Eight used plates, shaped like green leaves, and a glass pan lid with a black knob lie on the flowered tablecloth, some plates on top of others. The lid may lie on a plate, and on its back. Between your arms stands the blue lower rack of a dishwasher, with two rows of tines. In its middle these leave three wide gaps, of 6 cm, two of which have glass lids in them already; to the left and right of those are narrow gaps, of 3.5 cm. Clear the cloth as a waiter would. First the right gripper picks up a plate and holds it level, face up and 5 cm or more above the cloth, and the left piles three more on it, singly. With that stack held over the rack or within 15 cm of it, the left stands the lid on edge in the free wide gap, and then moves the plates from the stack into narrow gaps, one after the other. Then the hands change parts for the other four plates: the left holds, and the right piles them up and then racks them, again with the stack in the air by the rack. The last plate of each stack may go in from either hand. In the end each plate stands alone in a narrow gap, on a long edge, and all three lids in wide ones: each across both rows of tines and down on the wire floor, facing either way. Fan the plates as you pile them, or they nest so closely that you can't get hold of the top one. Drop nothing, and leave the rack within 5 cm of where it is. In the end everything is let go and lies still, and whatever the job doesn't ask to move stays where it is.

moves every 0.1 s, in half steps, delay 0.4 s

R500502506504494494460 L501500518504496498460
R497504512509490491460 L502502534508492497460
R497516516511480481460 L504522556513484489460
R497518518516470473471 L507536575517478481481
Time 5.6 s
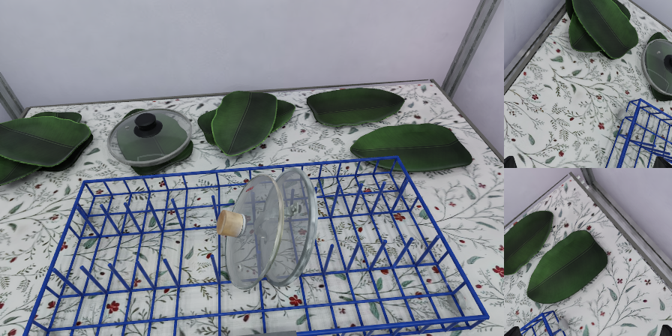C547 R605561341512573567583529453094 L390562305487573567583471548094

R499506516518472473477 L505530567517478481486
R497498514522468470491 L505528571520472475500
R497490516525464466500 L505528573524468472500
R497486514522470472500 L506520561522474477500
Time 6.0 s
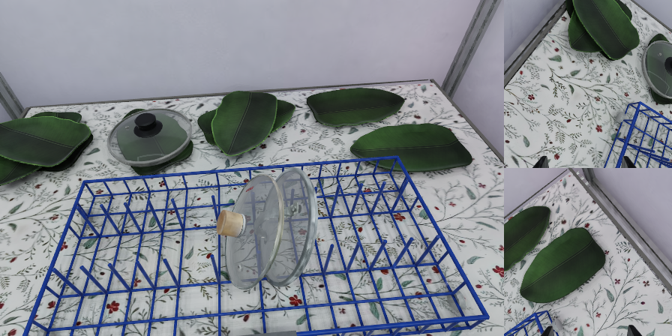C547 R605568341512574566587524458036 L391567309487574566579468551040

R499488514520468469500 L506530563520472473500
R499488516520464467500 L505528569522468472500
R499488512520470473500 L504518560520474477500
R501492510520468469500 L506530563518472473500
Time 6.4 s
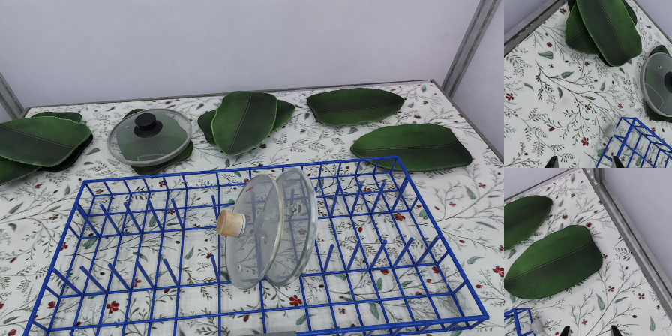C547 R604572341511570570594515470027 L392575315487574567570459559036

R499490512522466468500 L505530569520470471500
R499486512520472473500 L504518558520474477500
R499488512520470469500 L506530563518472475500
R499488514522466468500 L507528567520470471500
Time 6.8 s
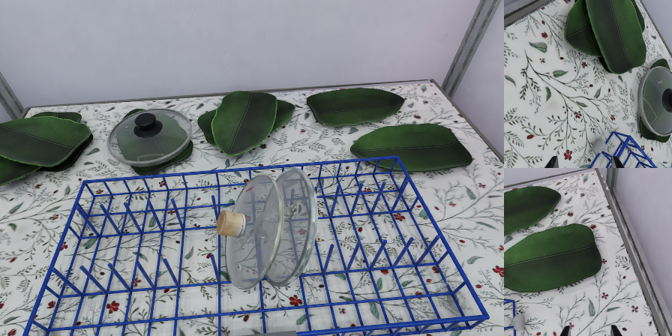C547 R604576342509567574599504485027 L393583322488573567556450566036

R501486510520472473500 L506516557520474477500
R501490510520468469500 L506528561518472473500
R499488514522464468500 L505528567520470471500
R497484512522470472500 L504516560520476477500
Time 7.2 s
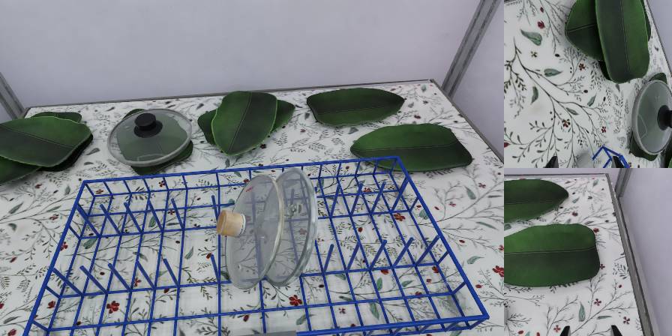C547 R604579342506563577600492499027 L393590328488573568541442570036

R497490510520470473500 L506530561515478481500
R497486512520470473500 L505530565515482483500
R499488512520470473500 L507534569515482485500
R497496510520468471500 L501544574509488491500
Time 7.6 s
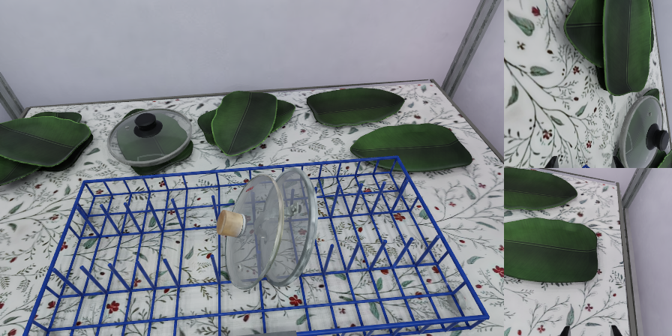C547 R604583342502560580597479513027 L394597336488572569524435572036

R495498512520466469500 L496532584508492497500
R495500512518468471500 L494512588510498501500
R497504512518466467500 L495488574514498503500
R497510512519462463500 L494474550516498503500
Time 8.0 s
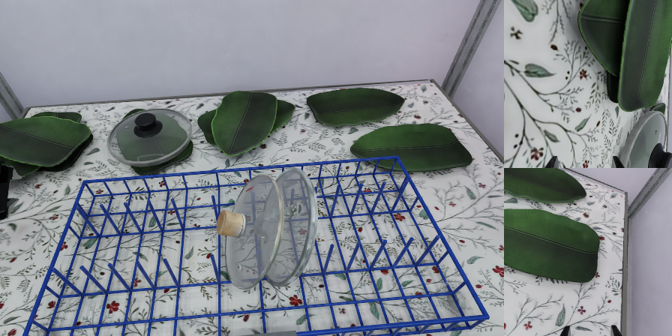C547 R604586342498556583591467525027 L394610342488574566511435575036

R497518510519458459500 L498466534514500503500
R497520510519454457500 L494468530514498503500
R495516512521452457500 L494470528512498503500
R495514512521452457500 L496470528512498503500
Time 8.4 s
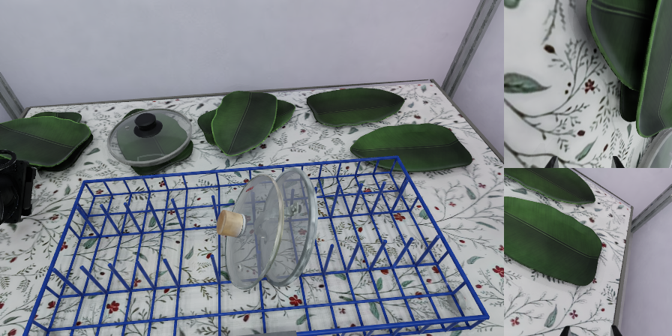C547 R604589342493553585583455534027 L394616348488575565510436576036

R493516512521450457500 L496472526510498503500
R491518509521450457500 L495480518508498503500
R493518510521450457500 L495492508
R491520507521450457500
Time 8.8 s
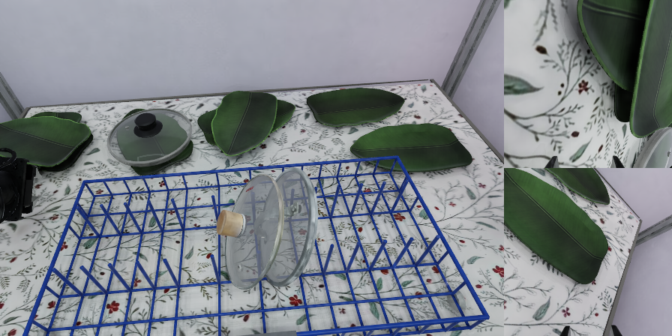C547 R605595342487552585566441547027 L394615350488574566510435575036

R493516508521452455500 L500504498
R495518508521452455500 L500506496
R495520508521452455500 L500506496
R497524508519452457500 L500506496
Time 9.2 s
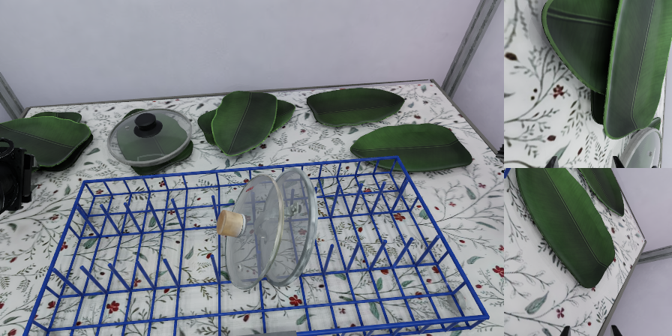C547 R605601343479551584543428555027 L394611353487571570510431572036

R501532514519456459500 L500506496
R506532523521460463500 L500506496
R508518527520470471500 L500506496
R501502536517478481500 L500504496
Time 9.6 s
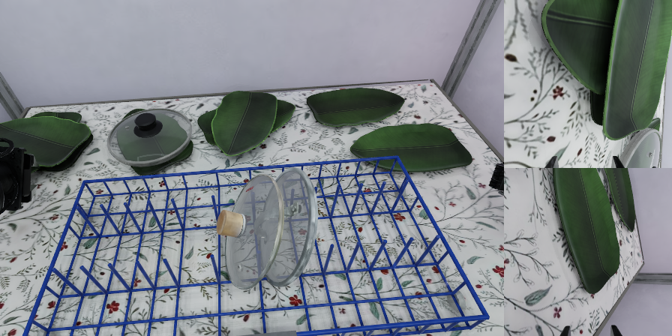C547 R606606343472551581516419557027 L394611353486571570510431572036

R495486544517486489500 L502504498
R491484547514490495500 L502504498
R489490541510494499500 L502504498
R485492537508494501500 L500504498
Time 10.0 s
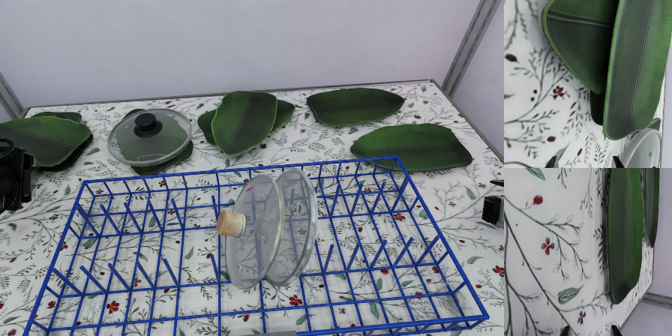C547 R606616342467555577496418557027 L394611353486571570510431572036

R489490535506496500500
R493490538506498500500
R493490538
R494492534
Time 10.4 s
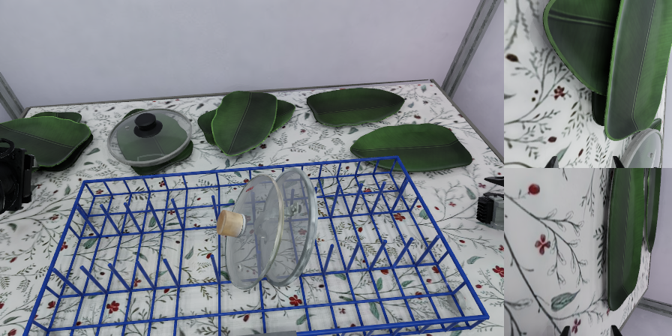C547 R606617345465554577492416554027 L394611353486571569510431572036

R496490530
R500486526
R502484524
R502482524
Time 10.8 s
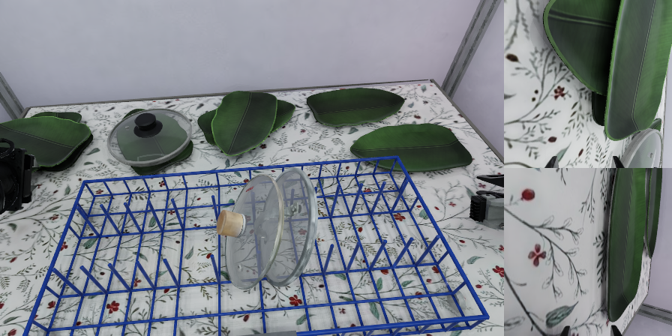C547 R604619348464553577491416554027 L394611353486571569510431572036

R502484522
R502484522
R501486520
R499492512
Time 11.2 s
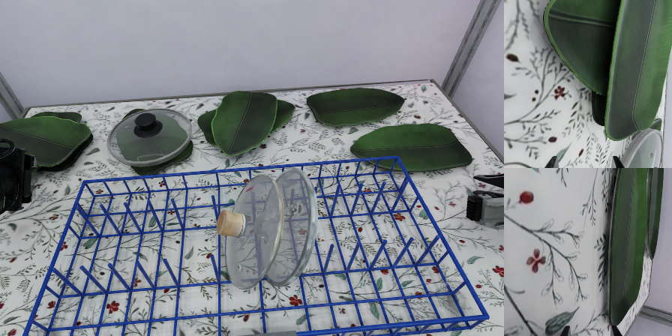C547 R604619348464553577491416554027 L394611353486571569510431572036

hold
hold
hold
hold
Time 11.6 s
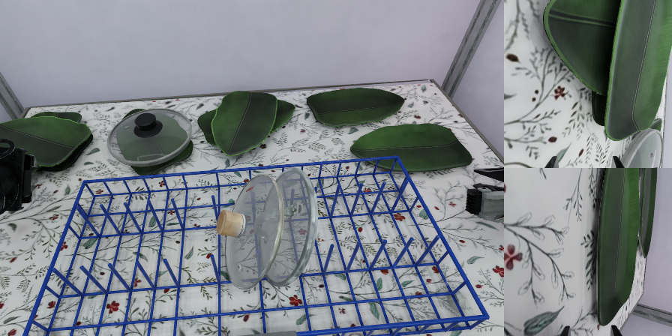C547 R604617351464552578491415552027 L394611353486571569510431572036

hold
R497504508498500502500
R495506518
R486510529
R479514537500500504500
R477514536
R481512537500500502500
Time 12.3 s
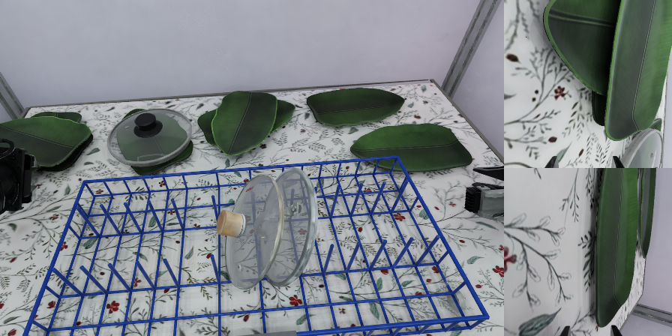C547 R604617352464552578491415552027 L394611353486571569510431572036

R490502525
R495494518
R498498506 L497504514
L496508528500502500500
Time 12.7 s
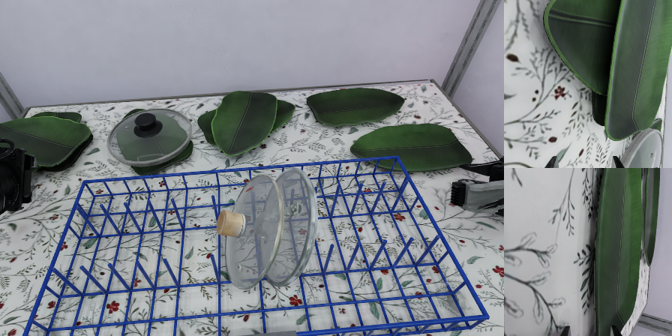C547 R600620357463552577492416553027 L394611353486571569510431572036

L493514544
L491506564
R500500502 L489492571510502501500
R500500504 L487486571512500501500
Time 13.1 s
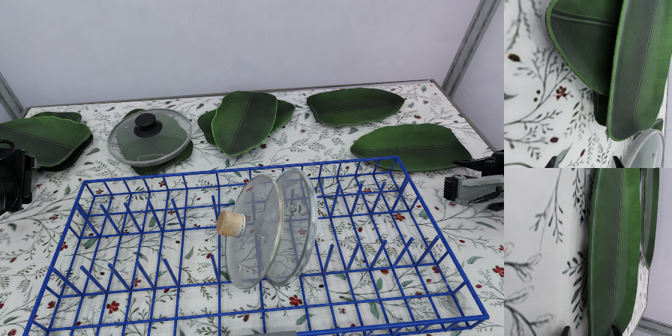C547 R599620359463552577492416553027 L394613353486572568510432573036

R495502514 L490478555512500499500
R492504524 L493470544512500499500
R488506531 L494466534512500499500
R486510531 L494468530512500499500
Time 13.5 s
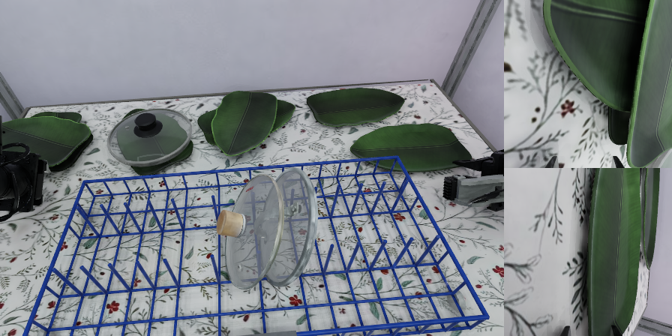C547 R599621359463552577492416553027 L393620357487575565511436576036

R491506519 L494468532512498499500
R493500508 L494468532512498501500
L494470530512498501500
R500500494 L496476524510500501500
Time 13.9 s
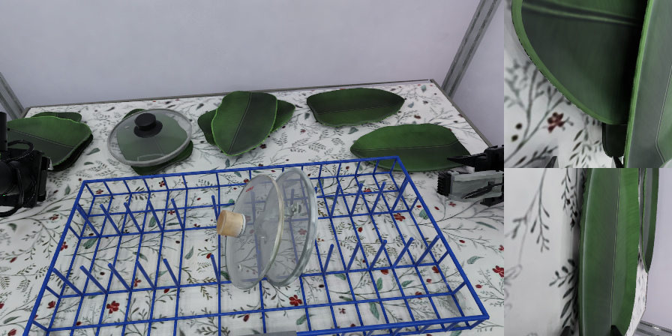C547 R598621363462551577492415552027 L393621360487575565511436576036

R500500494498500500473 L494482528508500501500
R500500494498500500473 L494486534508500501500
R500500496498500500485 L493494536506500500500
R499504492 L494502530
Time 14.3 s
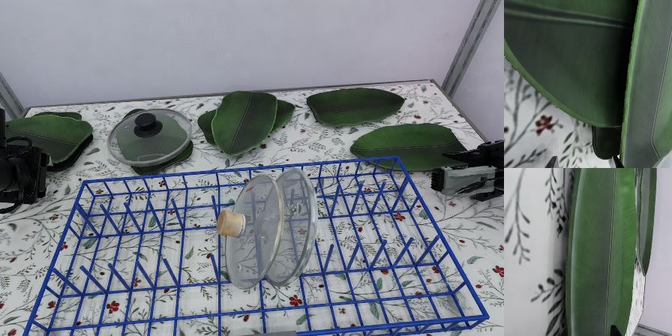C547 R597621365463551578492415552027 L392619361487574567511434575036

R499484490506498502500 L497502520502500500491
R499464490516498503500 L497500510500500500491
R499454480524498504498 L498500502500500500467
R504442474530498506498 L500498502500500500473
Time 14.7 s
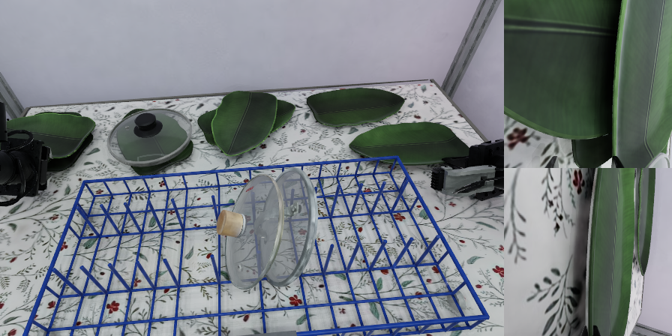C547 R597621366463550578491414551002 L392618366487571569511432573036

R503452482526498506498 L500498500500500500486
R504458498520498503498 L498498502
R505458508518498501498 L500490502504500498500
R503458510518496501498 L500482504508500499500
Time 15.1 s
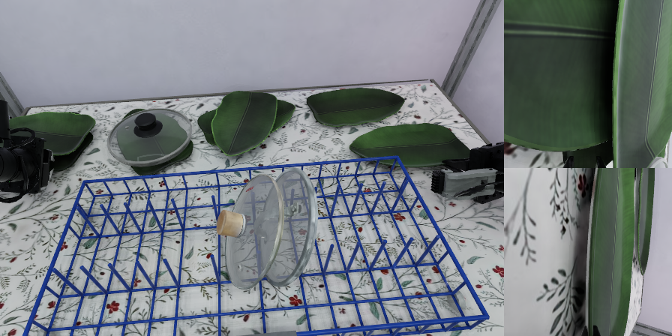C547 R596621364463549579492414550002 L391618368487571569511432572007

R503458510518496501498 L500476504512500499500
R503458510518496501498 L502472504514500497500
R503458510518496501498 L502472502514500497500
R503458510518496501498 L502472498514500497500
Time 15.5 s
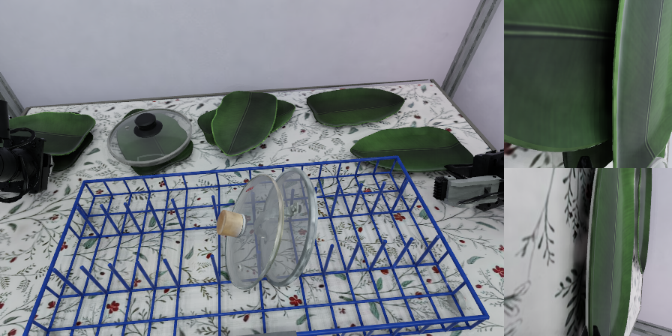C547 R596621361463548580493413549002 L391618368487571570511431572000

R503460508518498501498 L502476494512500497500
R501464508514498501498 L501476492510500497500
R498472504510498501498 L501476492508500499500
R498484500506498500498 L501476492506500498500
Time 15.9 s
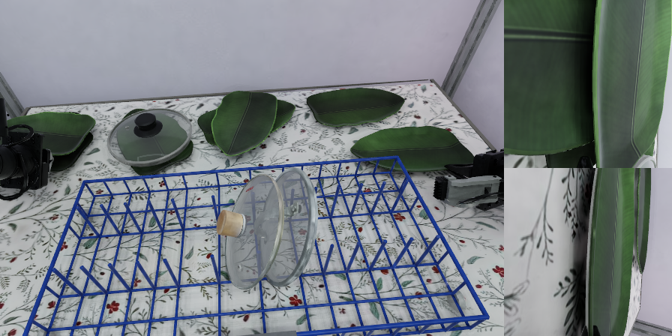C547 R596620361463547580494413548002 L391616370487567573511428568000

R498496498 L503478490506500498500
R500508496 L503480490
R502512496 L503480492
R502510498 L500484496
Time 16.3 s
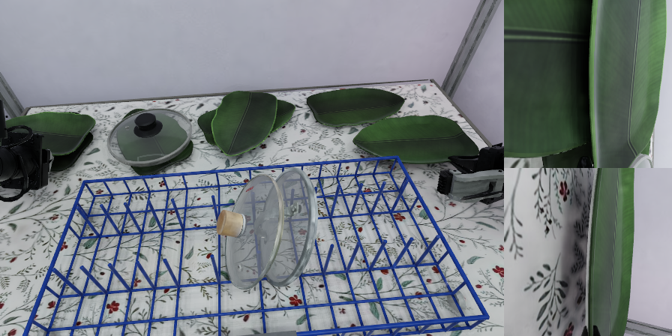C547 R597616363461541583493409542002 L391616370488565575511426567000

R502510498 L502492498
R502508498 L500502498
R502510498 L500508498
R502508498 L500508498
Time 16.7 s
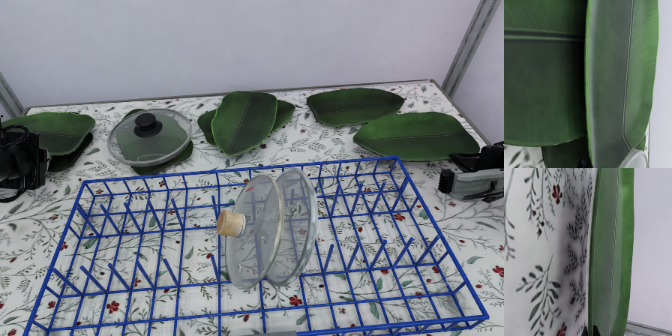C547 R597615363461540583493409540002 L391613369488564576511425565000

R500508498 L500508498
R500508498 L500508498
R500508498 L500506498
R500508498 L500506498
R500508498 L500506500
R500506498 L500506500
R500506500 L500506500
R500504500 L500506500
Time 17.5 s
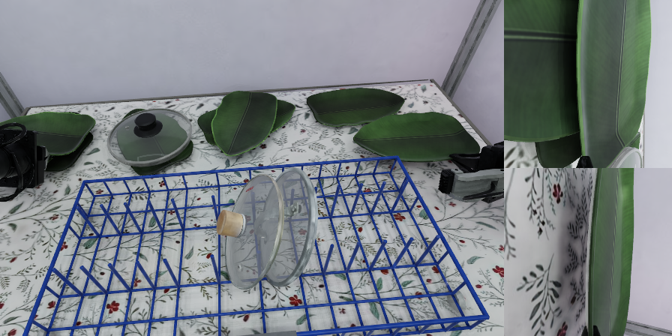C547 R597615363461540583493409541002 L391612369488563577511424564000

R500504500 L500506500
R502504500 L500504500
L500504500
L500504500
L500504500
L500486498512500499500
L500470498526500496500
L500454496536500495500
L500432500547500493500
R504492502494508500498 L498412506553500494500
R508482505488516501498 L498402506555502494500
